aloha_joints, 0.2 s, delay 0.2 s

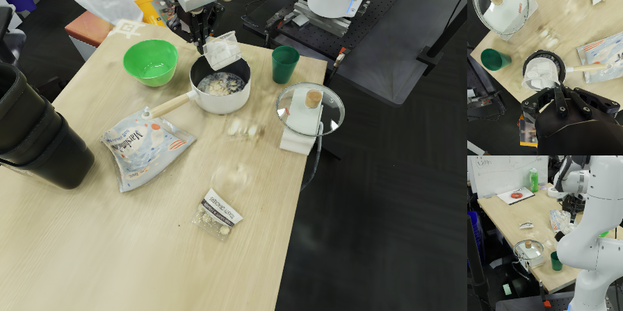R joints -22 11 13 -130 2 140 95, 533 -76 168, 2 7 -100, 96 -29 0, 6. Camera 867 304 577, -35 -30 -88, -64 77 -1
[-0.386, 0.184, 0.225, -2.261, 0.035, 2.442, 1.666, 0.06]

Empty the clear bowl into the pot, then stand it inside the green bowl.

[-0.385, 0.192, 0.225, -2.253, 0.028, 2.439, 1.671, 0.00]
